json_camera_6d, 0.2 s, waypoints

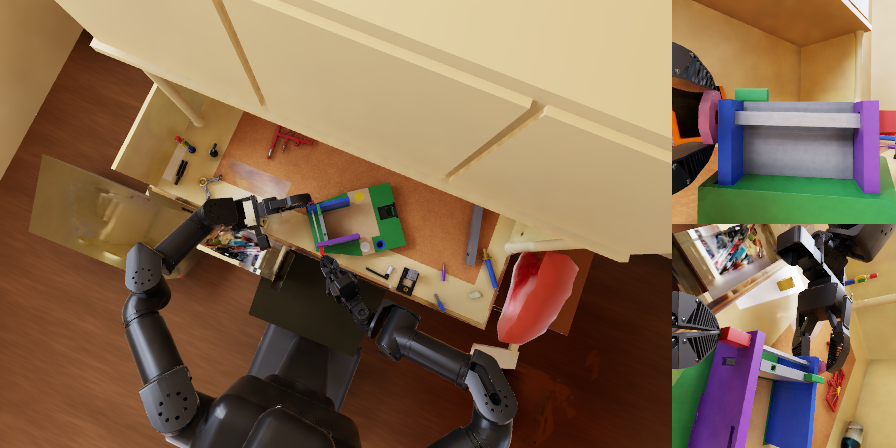R -34 115 1039, -49 -61 62, 84 -52 16, 0. L -86 -78 1053, 97 -24 3, -1 11 99, 47. Camera 1126, 0 -12 -99
{"right": {"position": [-0.034, 0.115, 1.039], "rotation": [-0.224, -0.596, -0.771, 0.840, -0.520, 0.158], "gripper": 0.000}, "left": {"position": [-0.086, -0.078, 1.053], "rotation": [0.239, 0.965, -0.109, -0.006, 0.114, 0.994], "gripper": 0.047}}

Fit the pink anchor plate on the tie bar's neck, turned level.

{"right": {"position": [-0.034, 0.116, 1.039], "rotation": [-0.224, -0.594, -0.773, 0.841, -0.519, 0.155], "gripper": 0.000}, "left": {"position": [-0.086, -0.074, 1.052], "rotation": [0.237, 0.965, -0.109, -0.005, 0.113, 0.994], "gripper": 0.003}}
